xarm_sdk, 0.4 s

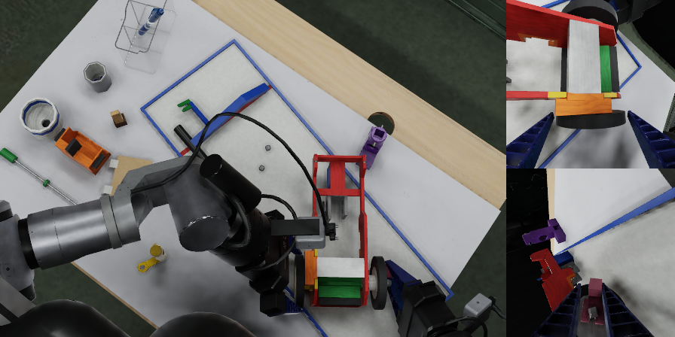R 370 -109 44, 48 69 -55, -46 -34 -82, 29. L 270 1 60, 10 -63 -77, -77 -54 35, 98. Camera 146 -2 1197, 19 14 -97, 59 -81 0
right.set_servo_cartesian([370.5, -109.0, 43.7, -123.7, 8.8, -40.5])
right.set_gripper_position(238)
left.set_servo_cartesian([270.0, 1.3, 59.9, 155.7, -32.7, -41.1])
left.set_gripper_position(810)

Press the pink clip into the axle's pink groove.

right.set_servo_cartesian([375.4, -136.9, 56.8, -125.0, 13.2, -41.4])
right.set_gripper_position(246)
left.set_servo_cartesian([266.4, 24.2, 96.5, 155.9, -31.7, -39.8])
left.set_gripper_position(818)
